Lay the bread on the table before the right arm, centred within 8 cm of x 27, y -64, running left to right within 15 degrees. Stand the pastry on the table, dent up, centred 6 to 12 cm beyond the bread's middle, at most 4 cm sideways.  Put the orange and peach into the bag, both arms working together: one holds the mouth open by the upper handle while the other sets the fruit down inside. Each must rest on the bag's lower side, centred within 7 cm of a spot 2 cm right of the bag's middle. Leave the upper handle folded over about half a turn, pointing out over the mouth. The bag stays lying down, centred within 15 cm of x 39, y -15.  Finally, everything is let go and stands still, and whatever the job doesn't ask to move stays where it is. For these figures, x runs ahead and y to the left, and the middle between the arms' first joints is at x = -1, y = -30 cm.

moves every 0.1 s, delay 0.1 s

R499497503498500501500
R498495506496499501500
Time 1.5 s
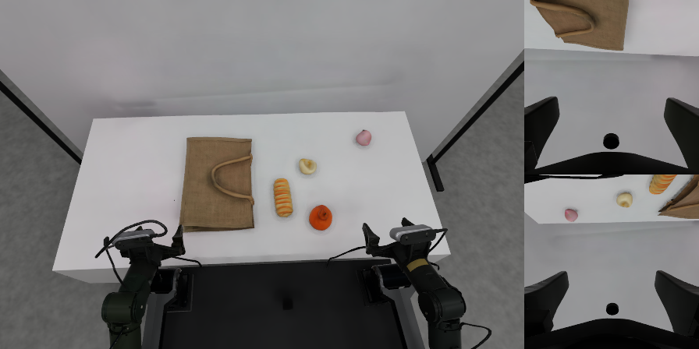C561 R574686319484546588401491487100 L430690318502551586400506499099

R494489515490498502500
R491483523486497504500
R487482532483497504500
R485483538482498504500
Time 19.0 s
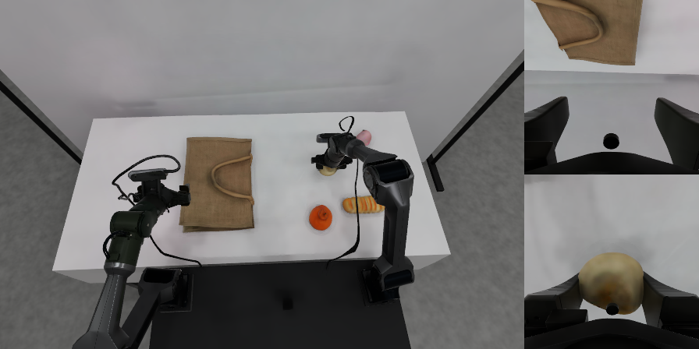C561 R563754396500599517400499506057 L436692355508573568400506505076

R543497486502510500490 L517529561493503501490
R542497486502510500490 L518535560493503501493
R542498485501510500490 L518544557493502500489
R543498485501510500490 L518547555494502500492
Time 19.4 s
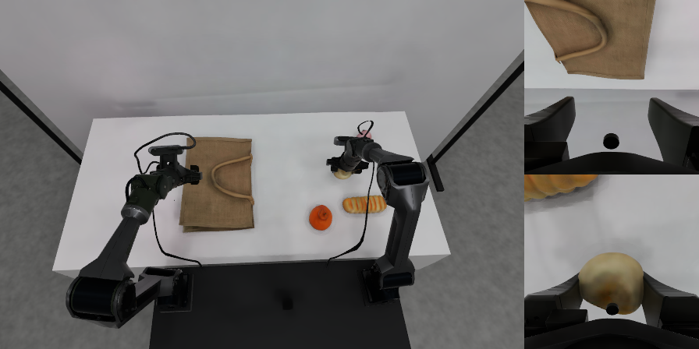C561 R575753392502599517401499515057 L440704371509581558400506507065

R541506486501511500490 L519554550494502500489
R539514487502511500490 L519558546494503501492
R527523490502510500490 L519562539494503501489
R517529493501510500490 L518564534494502501492
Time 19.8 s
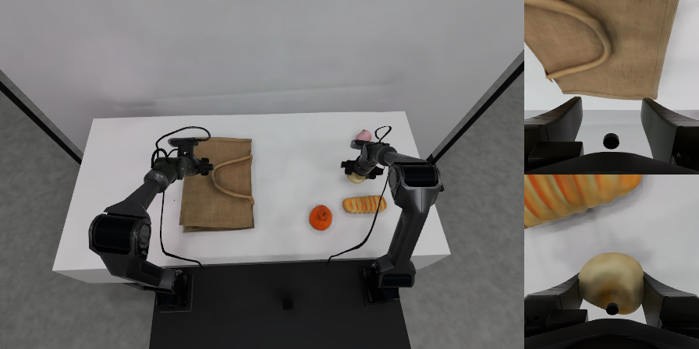C561 R587757389504598518404499528057 L445728386509587548401505509050

R508527496500507501490 L516561527495502500490
R504523496500504501490 L515556521496502500494
R503516496 L511540515498501500495
R502512496 L509527512
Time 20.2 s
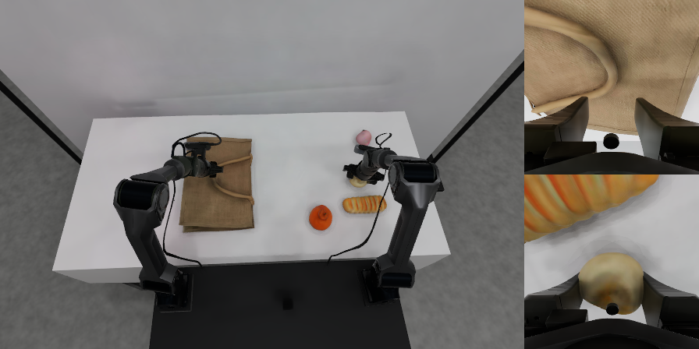C561 R588763389505598518405499531057 L448746391509591541401505511042

R502508496500501500534 L506511509
R502506495499501500534 L505503507
R502505495499501500528 L504499505
R502505495499501500509 L503498505
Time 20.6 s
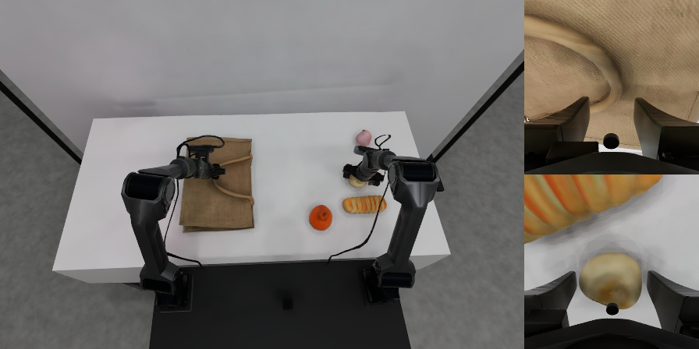C561 R588763389505598519405499531089 L449749391509590542401505510041

R502505495 L503498504
R502505495 L503498504
R501505495 L503498504
R501505495 L503498504
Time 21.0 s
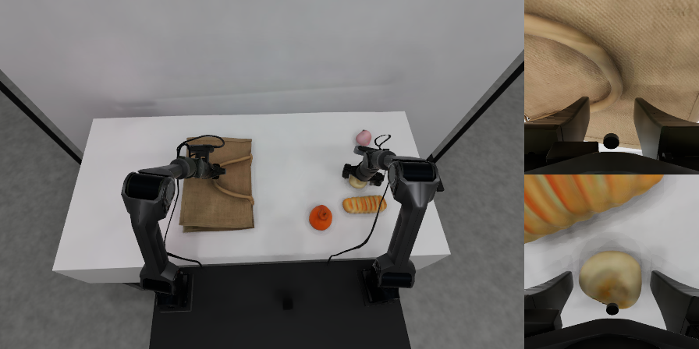C561 R588763389505598519405499531089 L449749391509590542401505510041

R501505496 L503498504
R501504497 L503498504
R501504497 L502499503
R501503497 L501500502
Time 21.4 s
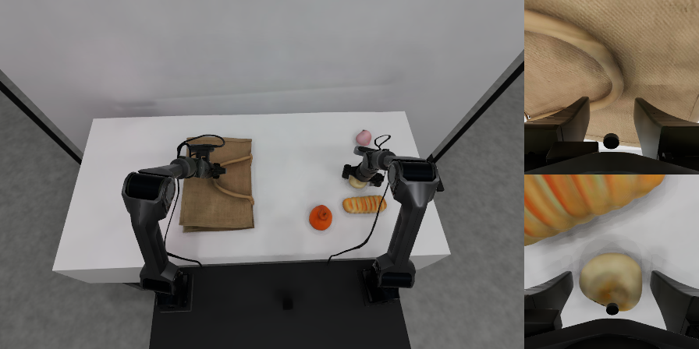C561 R588764388505598518405499531089 L450748392509590543401505510041

R501503497
R501503497
R501503497
R501503497
R501503497
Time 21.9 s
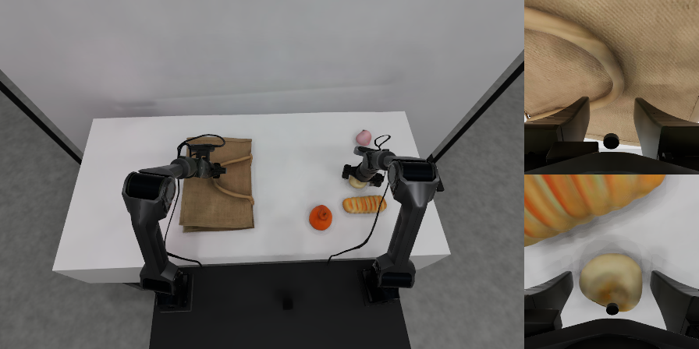C561 R588764388505598518405499531089 L450748392509590543401505510041

R501502498
R501501499
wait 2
R501492501 L499504504
R501484501 L499508507499501500500
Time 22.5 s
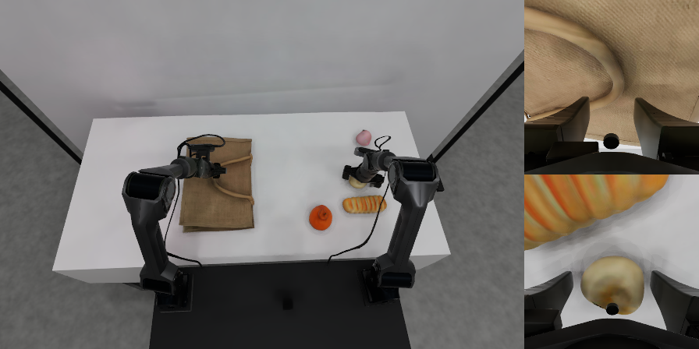C561 R589764388505598518405499532089 L450749393509590543401505511041

R494464502501499501500 L498517509
R486445504503498502500 L496524510
R461451508507494506500 L496526507
R438465511511491509500 L495525505
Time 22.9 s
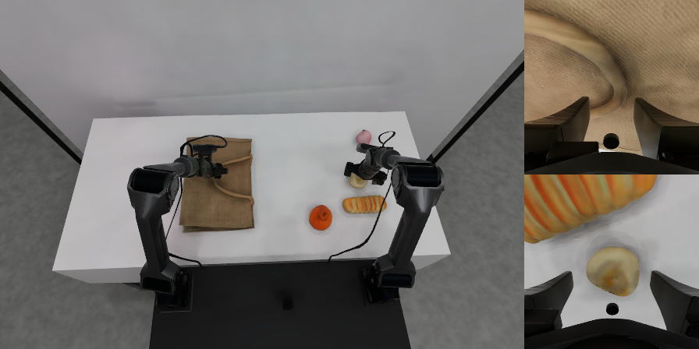C561 R586753388504598520405497531089 L450755395510590542401505513041

R421479510513488511500 L496517504
R416484505513488511500 L496511503
R417484500514489511500 L497505503
R418481498515490511500 L497502502
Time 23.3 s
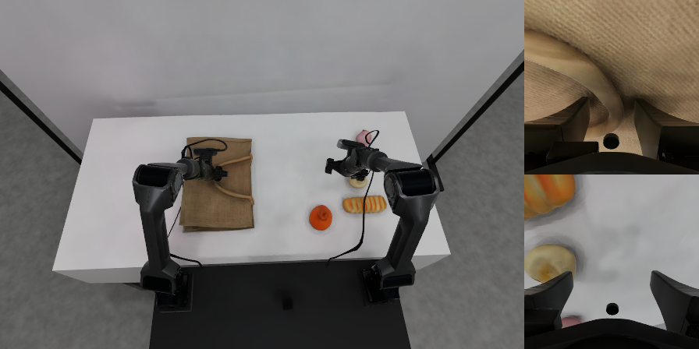C561 R561749388489595531403483518089 L450760396510590542401505513041

R420479492516491511505 L497500501
R421477488517491511505 L497499501
R425476479517492509500 L497500501
R428475474517493508500 L497500500
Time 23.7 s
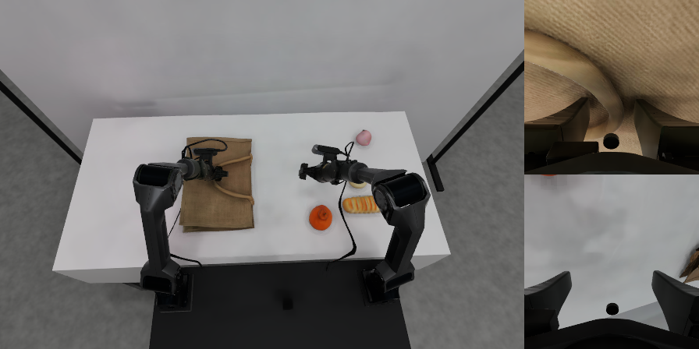C561 R536744383475587543405470504093 L450760396510590542401505513041

R436474464518495506500 L497500501
R442474457518497505500 L497500500
R460476450518499501500 L497500500
R475479447518501497500 L497500500
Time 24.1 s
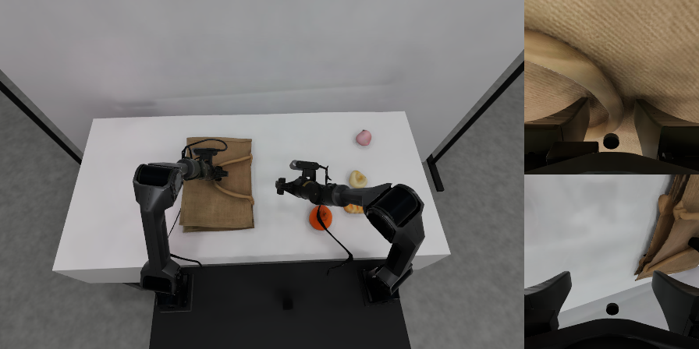C561 R516737366468575558406466491093 L450760396510590542401505513041

R497482446518502492505 L497500500
R513484446517504489505 L497500500
R533487450516505484500 L497500500
R546489453515506481500 L498500500
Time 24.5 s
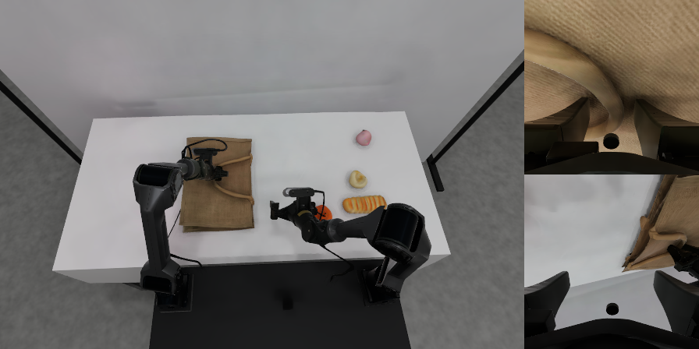C561 R518734350476567570403478488097 L450760396510590542401506512041

R559503467511511480500
R567516480507516482500
R560529494501519488500
R550538502496520494500
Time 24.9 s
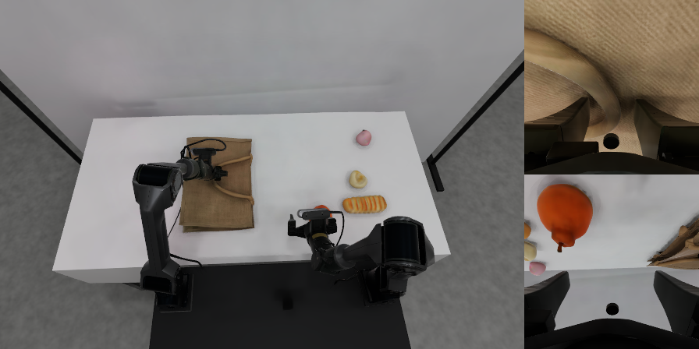C561 R540739342502563578400500503097 L449760396510590542401506511041

R533532504495516498500
R522524502495511500500
R510514500497505501500
R504507499
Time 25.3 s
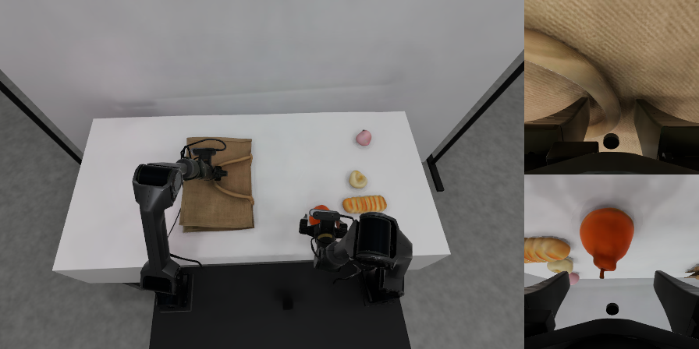C561 R546746344512565575401500515097 L449760396510590542401506511041

R502504499
R502503499
R502503498
R501502498
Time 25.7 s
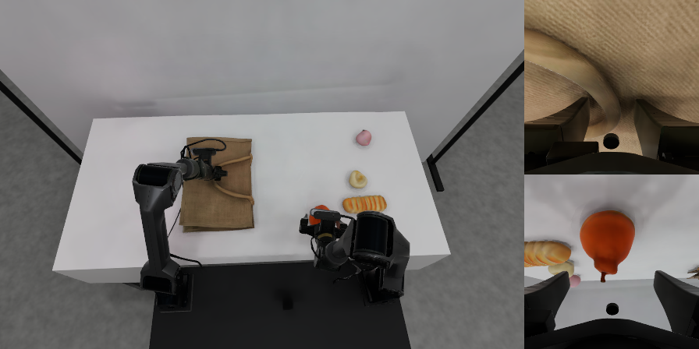C561 R546746344511565575401499516097 L449760396510590542401506511041

R501502498
R501502498
R501502498
R501502498
R501502498
R501502498
R501502498
R501502498
R501501499
hold
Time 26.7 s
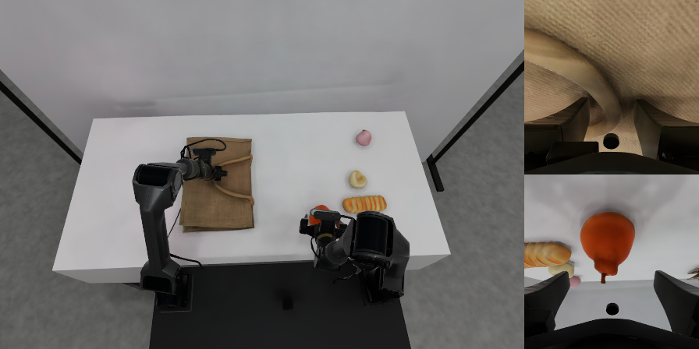C561 R546746344511566574401499516097 L449760396510590542401506511041

hold
R503510503
R506519507
R506529513
R504533518
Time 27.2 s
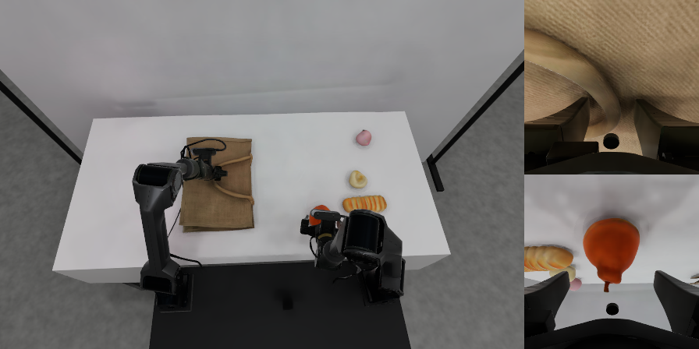C561 R548752345513567573401502516097 L449760396510590542401506511041

R501530520
R498526520502499502500
R494517516502499503500
R493511513503499503500
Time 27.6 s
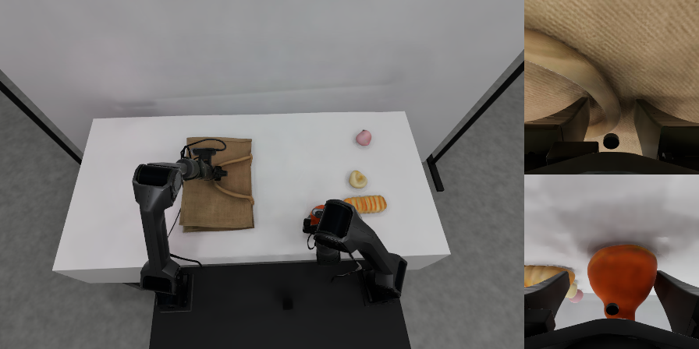C561 R550762350513568573401503515097 L449760396510590542401506511041

R493504509503499502460 L499500500500500500469
R495500507503500502460 L500500500500500500469
R495498506502500502460 L500500500500500500481
R495498505502500502460 L500500500500500500495
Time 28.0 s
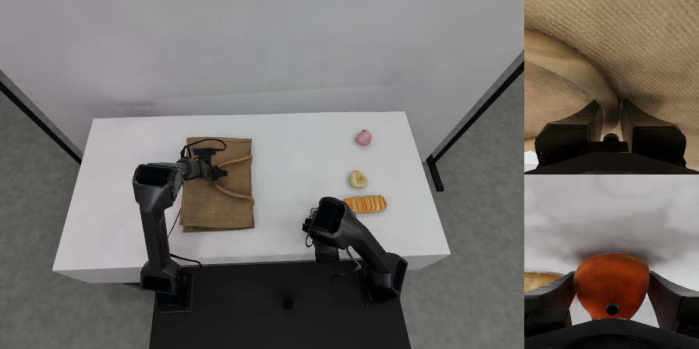C561 R550764351513567573401503515077 L449760396510590542401506512016

R495498505502500502460 L500500500500500500495
R494498505502500502460 L500500500500500500495
R494492506 L500496500500500499504
R493486506 L501492500
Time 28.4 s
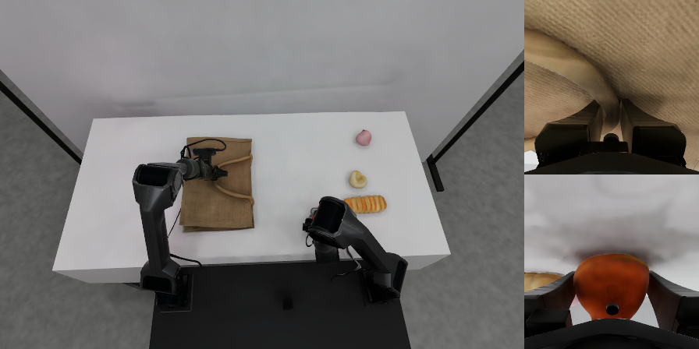C561 R550763351513567573401503515077 L449760396510590542401506512016

R487477512503494503490 L503480499498501497500
R482471517504488503490 L504469498497501494500
R477474524505480503490 L509458497496501492500
R470480528505472503490 L513452497495501490500
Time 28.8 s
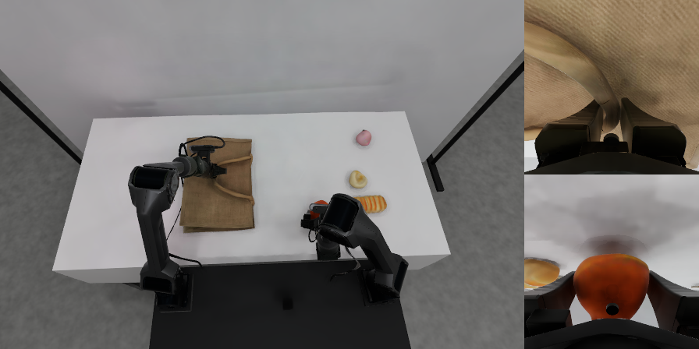C561 R546757355504566575400499506077 L450753396515591540401511512016

R465484532506467504490 L520449498495500488500
R461485533507465505490 L525448498495500487500
R460484533508465506490 L531450499495499486500
R459484534509465506490 L536451499495498485500
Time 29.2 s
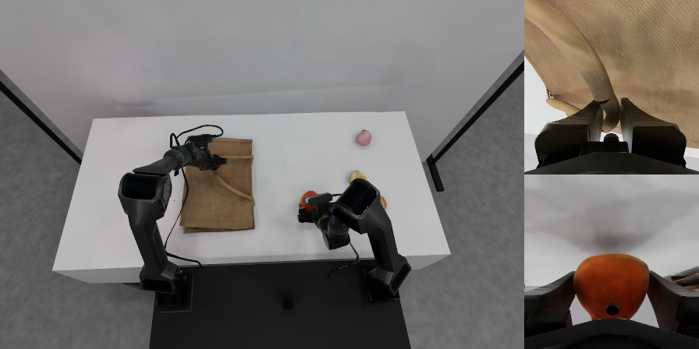C561 R536755364472564571406495468077 L457736395528590534404526510016

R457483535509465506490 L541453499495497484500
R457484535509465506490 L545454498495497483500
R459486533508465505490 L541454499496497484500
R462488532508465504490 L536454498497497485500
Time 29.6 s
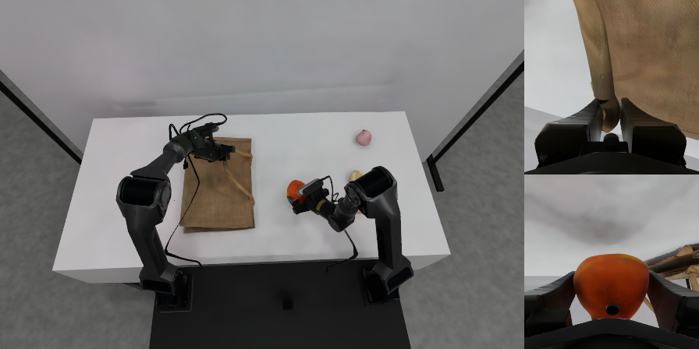C561 R525752373446557562422493438077 L468725395540586531409541504016

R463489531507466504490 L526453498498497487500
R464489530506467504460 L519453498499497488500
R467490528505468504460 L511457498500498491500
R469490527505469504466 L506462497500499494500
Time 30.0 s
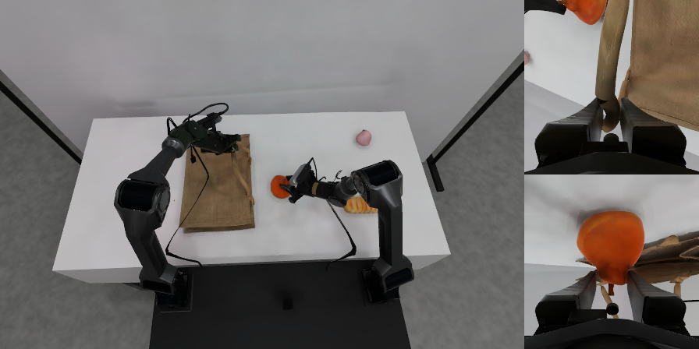C561 R513749383423549541450494414023 L475712395549582531414552500016

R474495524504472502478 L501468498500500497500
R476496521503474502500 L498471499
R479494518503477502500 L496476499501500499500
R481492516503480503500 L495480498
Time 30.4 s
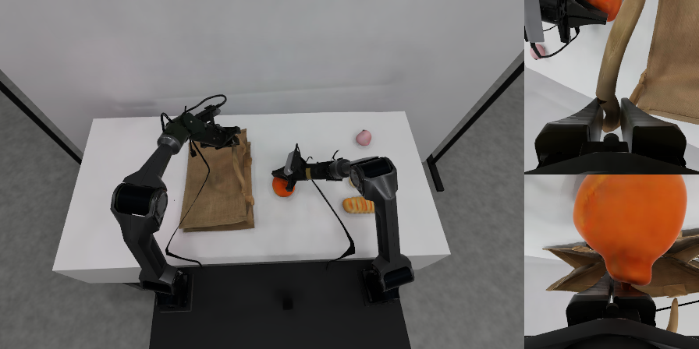C561 R504749391413547518478496403000 L475704395551580531416554499016

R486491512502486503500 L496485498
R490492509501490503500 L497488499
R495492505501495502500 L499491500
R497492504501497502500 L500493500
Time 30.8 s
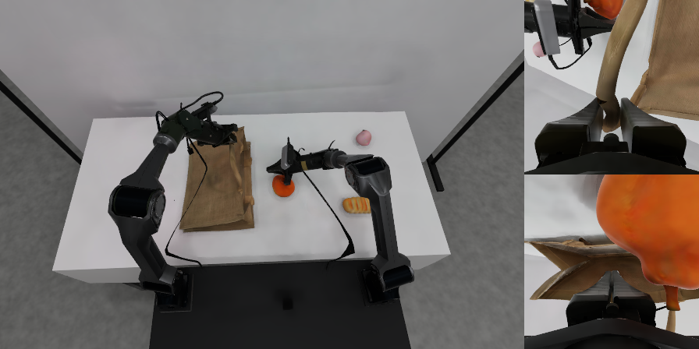C561 R501749393411545507490496401000 L474702395552580531416554499016

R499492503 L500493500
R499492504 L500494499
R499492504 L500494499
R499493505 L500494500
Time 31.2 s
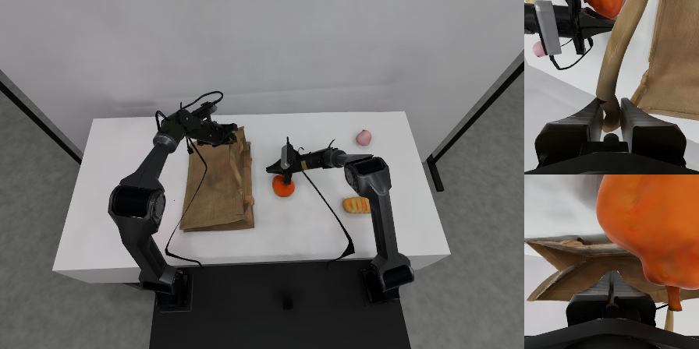C561 R501749393411545506491496400000 L474702395551580531416554499016

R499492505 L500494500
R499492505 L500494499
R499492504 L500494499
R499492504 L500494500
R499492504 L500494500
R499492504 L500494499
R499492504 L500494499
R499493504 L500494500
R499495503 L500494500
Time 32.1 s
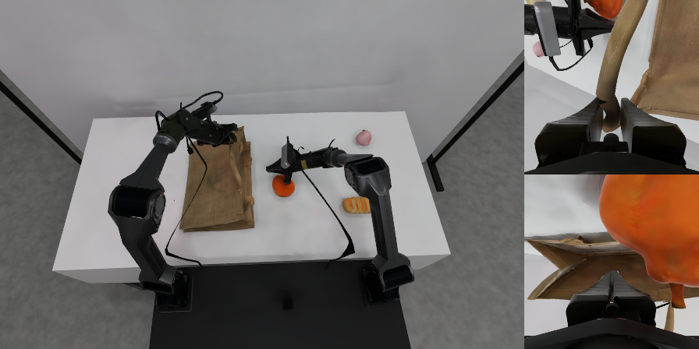C561 R501748393410544506492497400000 L474702395551580531416554499016

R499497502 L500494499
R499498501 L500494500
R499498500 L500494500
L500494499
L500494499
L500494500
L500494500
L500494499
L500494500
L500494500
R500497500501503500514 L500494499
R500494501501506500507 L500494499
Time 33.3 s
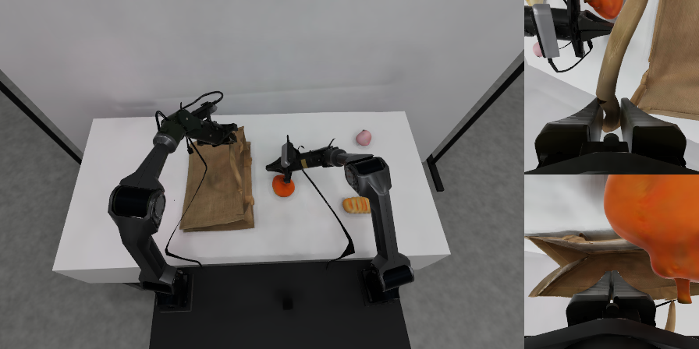C561 R501747394410543507490496401006 L474702395551580531416554499016

R504492499500514499511 L500494500
R509490500501520497506 L500494500
R516493495500524494523 L500494500
R522497491499526491519 L500494499
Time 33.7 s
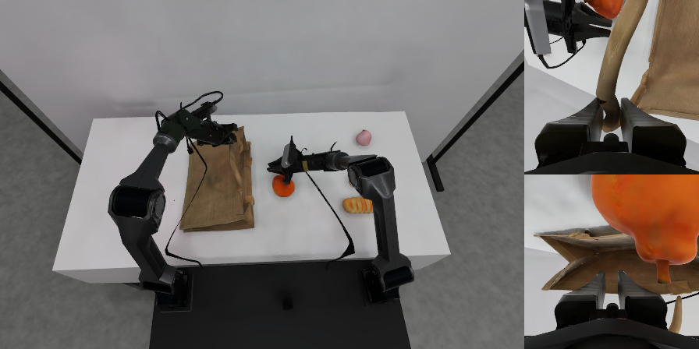C561 R504744392415546525470497405026 L474701395551580531416554499016

R531503483496526488540 L500494500
R537509477494526486531 L500494500
R540513471493523486540 L500495500
R540515469492519486531 L500495500
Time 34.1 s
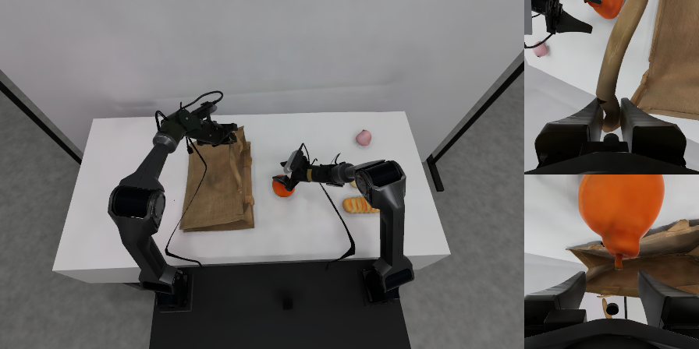C561 R514745386429557541448497415071 L474701395551580531416554499016

R531512474493513489529 L500495500
R522509481495509491515 L500495500
R512505489497505495507 L500495500
R506504494499502497500 L500495500
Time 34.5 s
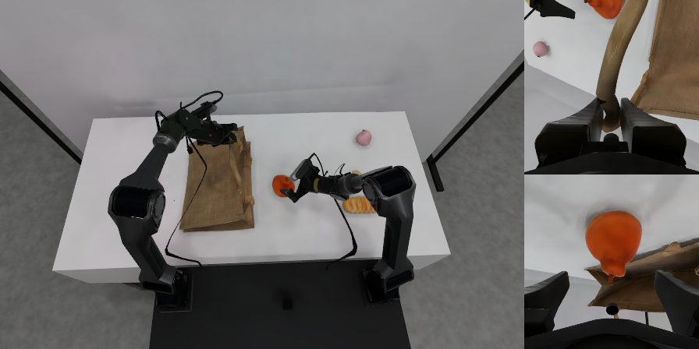C561 R522747380441566546438498422099 L474701395551580531416554499016

R503503496 L500496500
R502503496 L500497500
R502503496
R502502496
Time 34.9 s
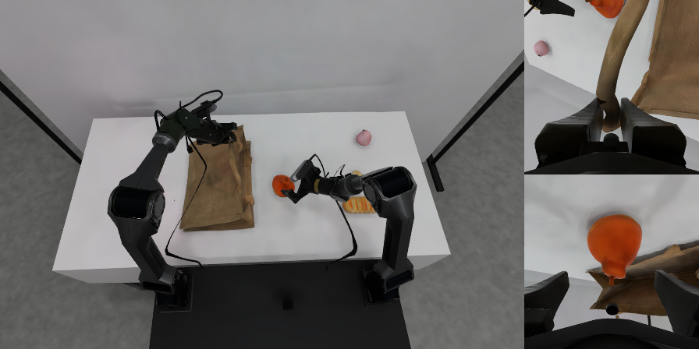C561 R522747380441566546437498422099 L474700395551580531416554499016

R502502496
R502502496
R502502497
R502502497
R501502497
R501502497
R501502498
R501502498
R501502498
R501502498
R501502498
R501501498
R501501498
R501502498
R501502498
R501502498
R501502498
R501501498
hold
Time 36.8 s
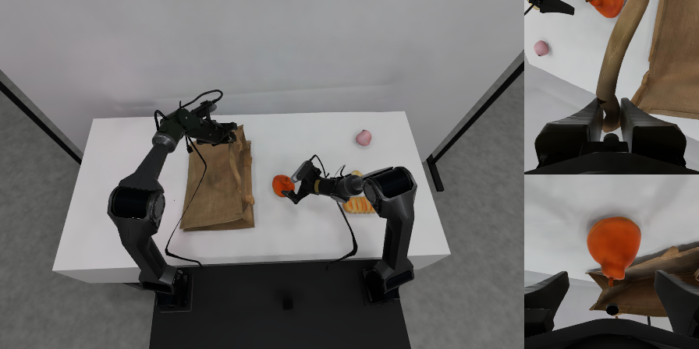C561 R522748379441567546437499422099 L473700395551580531416554499016

hold
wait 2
R496508503
R492516506
R487527511
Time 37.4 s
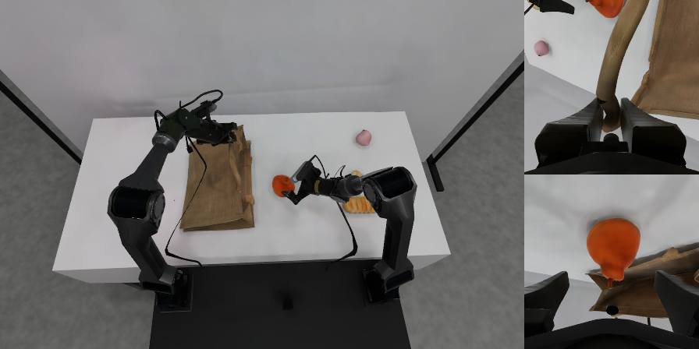C561 R522749379442568546437499422099 L473700395551580531416554499016

R484534515
R483532517
R484528516
R487520513
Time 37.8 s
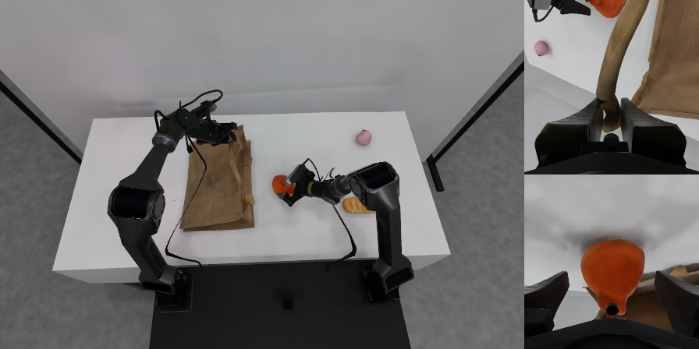C561 R518760382443569545437499422099 L473700395551580531416554499016

R490513510
R493507507501500501460
R495503505501500501460
R497501505501500501460
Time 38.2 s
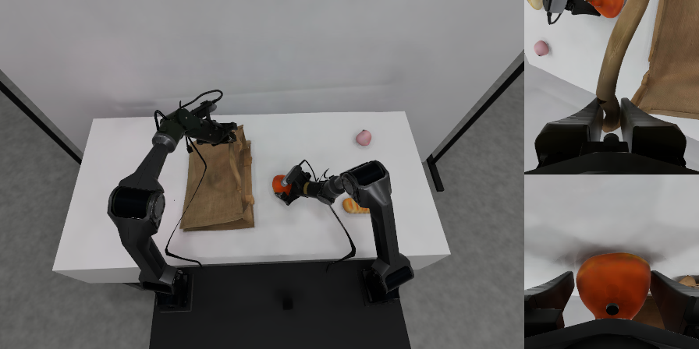C561 R516763383443569545437499422077 L473700395551580531416554499016

R498501504501500501460
R498501504501500501460
R498501504501500501460
R498501504
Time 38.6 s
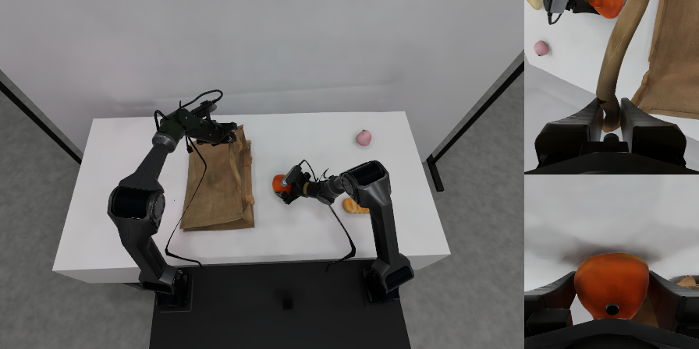C561 R516764384443568545437499422076 L473700395551580531416554499016

R498501504
R498500504
R499500502
hold
hold
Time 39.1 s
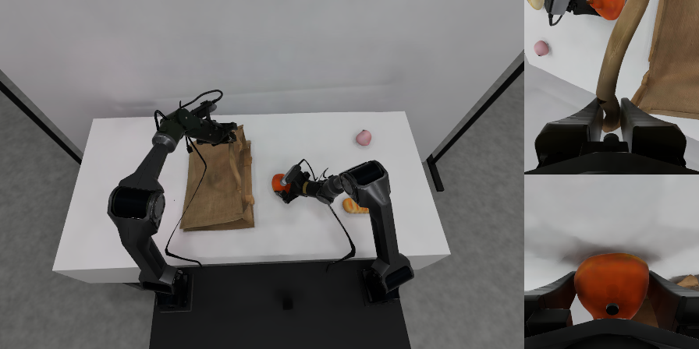C561 R515764384442568546437499422076 L473700395551580531416554499016

hold
R498492501
R498483502
R493475506501493503490
R487467511503486507490
R481469515505478510490
R479471518505474512490
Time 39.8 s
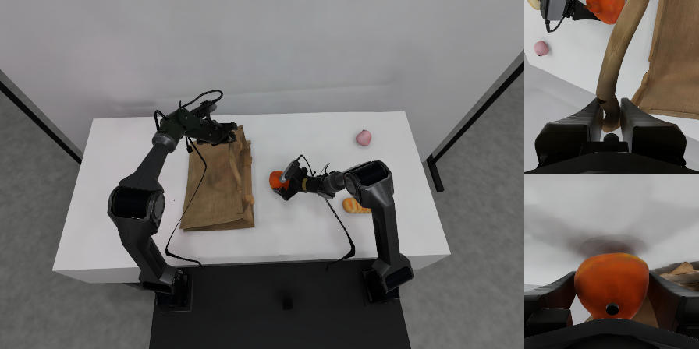C561 R511757387434564540447498415076 L473700395551580531416554499016

R477475518505471513490
R476482515504470513490
R480486511503473511490
R484488509502477509490
